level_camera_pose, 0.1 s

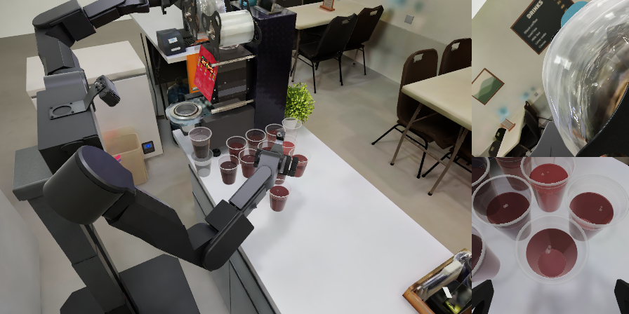R 149 737 803, 27 67 69, 93 0 -36, 99. L -203 297 1276, 94 -4 34, 26 72 -65, 0. Camera 882, 0 66 75, 100 0 0
R537684451527567569593500464099 L449574569594496534526572435000

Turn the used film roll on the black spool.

R537684452526567569594499465100 L449582571595499533523571434000
